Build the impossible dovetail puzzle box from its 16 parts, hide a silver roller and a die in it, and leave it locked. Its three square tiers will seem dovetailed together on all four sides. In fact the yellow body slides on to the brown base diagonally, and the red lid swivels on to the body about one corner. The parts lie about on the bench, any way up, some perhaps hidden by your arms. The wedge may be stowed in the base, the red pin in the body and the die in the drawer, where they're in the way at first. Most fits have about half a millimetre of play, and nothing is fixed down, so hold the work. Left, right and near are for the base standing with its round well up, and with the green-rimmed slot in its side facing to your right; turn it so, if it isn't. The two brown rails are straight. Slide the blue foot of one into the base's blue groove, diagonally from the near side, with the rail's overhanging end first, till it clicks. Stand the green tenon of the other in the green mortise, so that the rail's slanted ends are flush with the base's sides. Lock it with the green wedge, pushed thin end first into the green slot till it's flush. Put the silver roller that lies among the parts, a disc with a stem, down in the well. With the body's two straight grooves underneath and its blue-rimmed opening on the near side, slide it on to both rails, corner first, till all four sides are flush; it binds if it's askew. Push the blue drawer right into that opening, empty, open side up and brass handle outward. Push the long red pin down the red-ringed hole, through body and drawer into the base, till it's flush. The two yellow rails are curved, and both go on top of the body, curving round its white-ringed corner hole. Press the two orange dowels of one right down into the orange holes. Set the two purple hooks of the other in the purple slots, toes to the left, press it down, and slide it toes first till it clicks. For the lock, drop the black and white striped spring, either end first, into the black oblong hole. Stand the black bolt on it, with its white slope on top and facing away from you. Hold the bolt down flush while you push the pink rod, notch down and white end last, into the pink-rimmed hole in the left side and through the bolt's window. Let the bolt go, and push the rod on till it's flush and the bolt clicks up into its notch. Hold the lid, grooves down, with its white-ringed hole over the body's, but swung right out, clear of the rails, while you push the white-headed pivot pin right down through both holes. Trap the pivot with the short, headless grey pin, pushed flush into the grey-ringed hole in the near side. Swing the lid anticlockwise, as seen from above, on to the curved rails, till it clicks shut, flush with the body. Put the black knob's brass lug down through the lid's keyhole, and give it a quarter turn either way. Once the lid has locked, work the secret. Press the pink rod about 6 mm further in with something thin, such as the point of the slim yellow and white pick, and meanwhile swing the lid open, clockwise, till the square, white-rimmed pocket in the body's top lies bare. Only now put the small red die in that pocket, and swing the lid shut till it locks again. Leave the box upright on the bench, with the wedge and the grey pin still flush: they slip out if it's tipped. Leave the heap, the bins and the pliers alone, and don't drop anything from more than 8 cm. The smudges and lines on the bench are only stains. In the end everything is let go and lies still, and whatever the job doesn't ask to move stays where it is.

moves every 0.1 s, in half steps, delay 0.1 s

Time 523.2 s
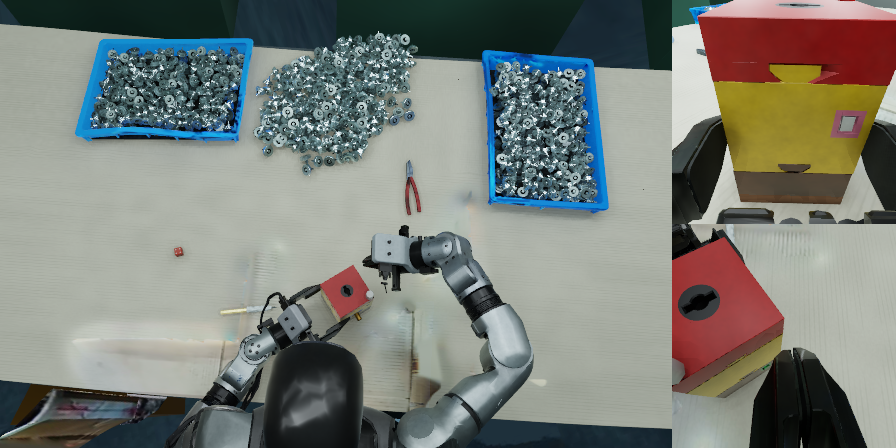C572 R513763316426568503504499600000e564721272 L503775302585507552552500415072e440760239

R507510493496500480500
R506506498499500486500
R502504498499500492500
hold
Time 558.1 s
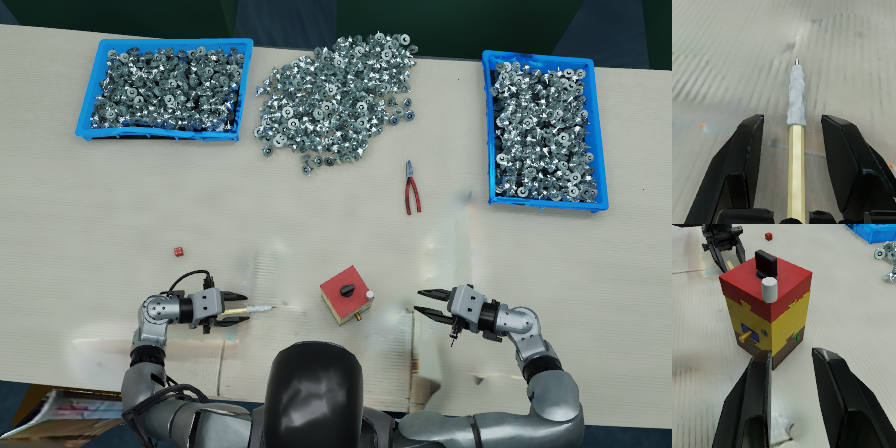C572 R536755298412535531533500594022e576710248 L458788300588547511512501401034e424746255

L518510498e501498510
L516508499e501496510
L512504497
L508502497
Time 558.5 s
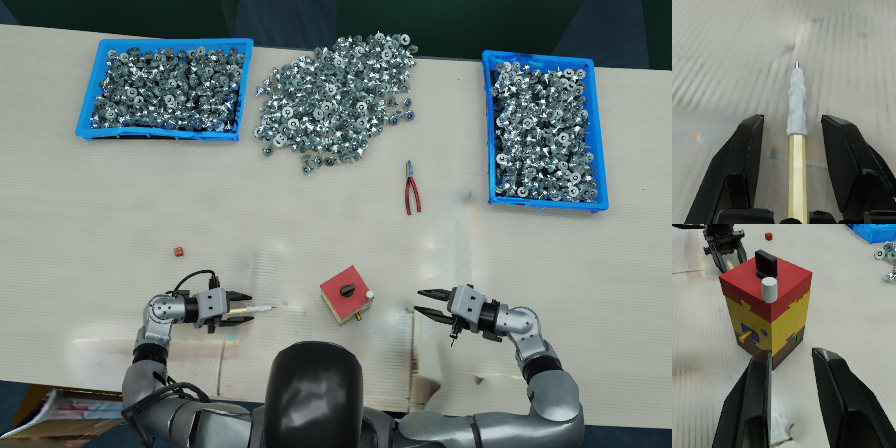C572 R536755298412535531533500594022e576710248 L460790301587547511511501401034e424745256

hold
hold
hold
hold
hold
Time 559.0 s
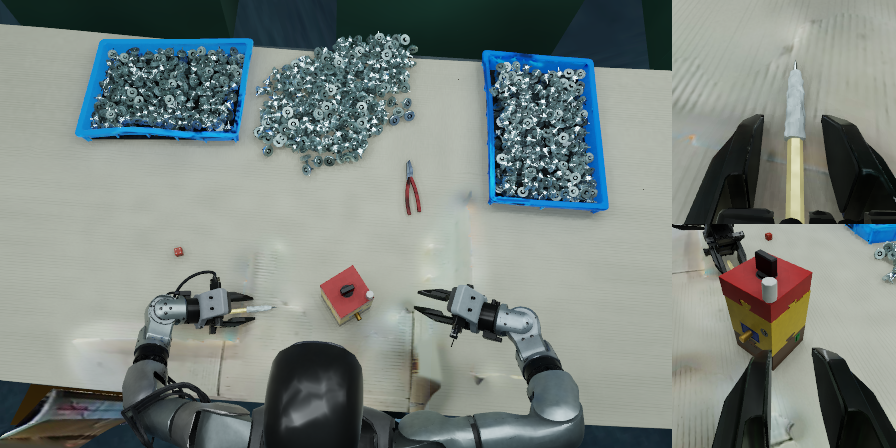C572 R536755298412535531533500594022e576710248 L460790300588547510511501401034e425745256

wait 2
L500500500498502498500
L502500500
L502500500498500498466
L502502498500500498466
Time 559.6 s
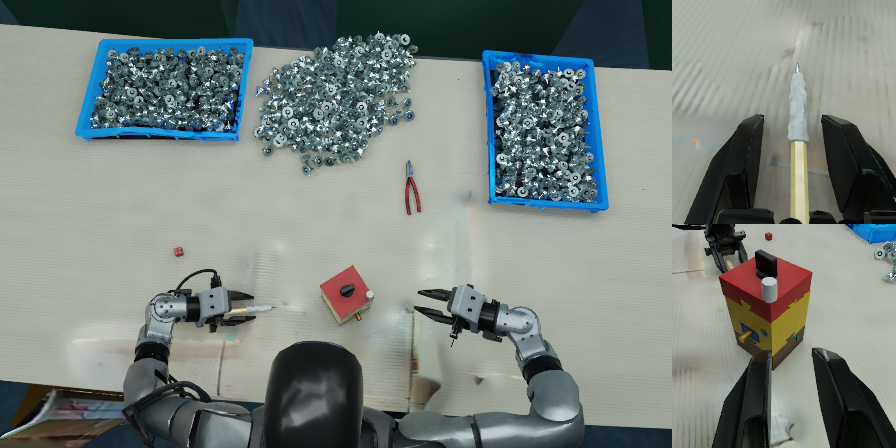C572 R536755298412535531533500594022e576710248 L460790301588547510511501401027e425746257

L502500498500500498480
L500502498500500498491
L500502498498500500490
L500502498498500500490
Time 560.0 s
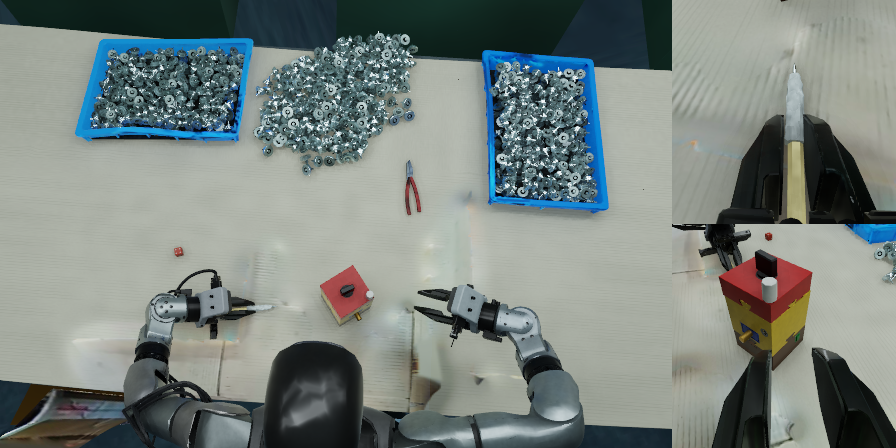C572 R536755298412535531533500594022e576710248 L461789301588546509510501401010e425746257

hold
hold
hold
hold
R481502508501482484540 L506482499
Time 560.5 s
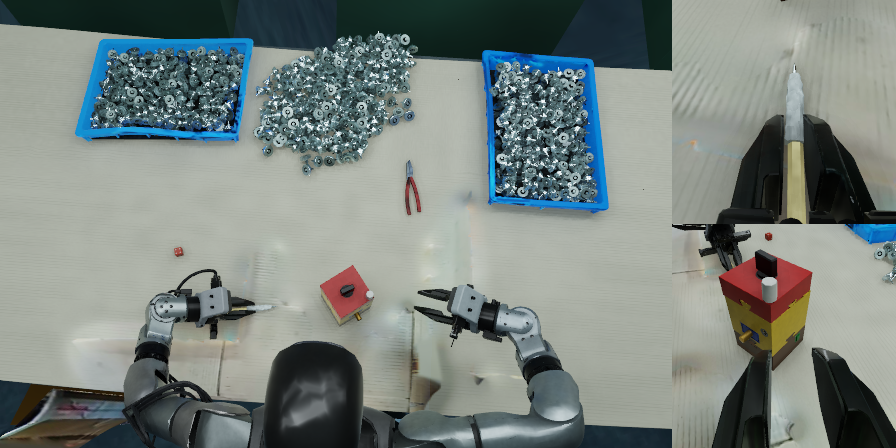C572 R536755298412535531533500594022e576710249 L461789301588546509510501401010e425745256

R463502517503462468540 L510460501
R452506520504448453540 L540452503501486494490
R452512520502446450528 L569456506503474488490
R456514522502448448516 L596462496501466488490
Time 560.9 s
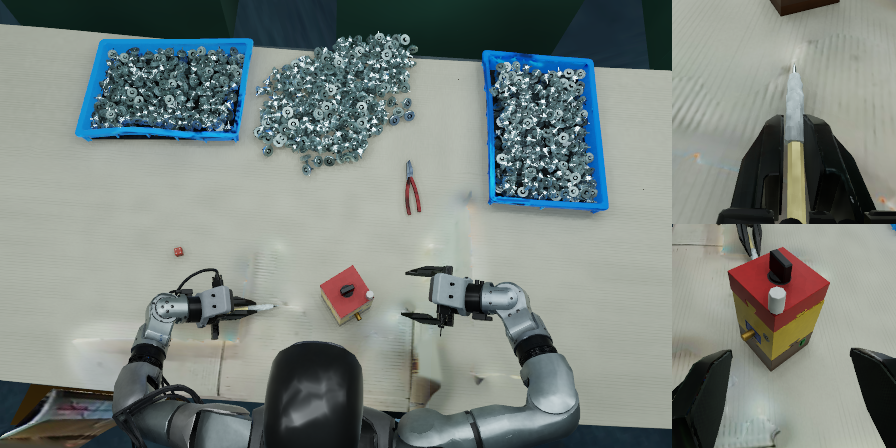C572 R529754301414549513511494599071e574710255 L464785300587547512514499401010e421742254

R456512524504448448505 L606462491499462490490
R460510523504448448500 L602460469498462496490
R460506525504448450500 L596458454498464502490
R468506523504454455500 L574458446501472506490
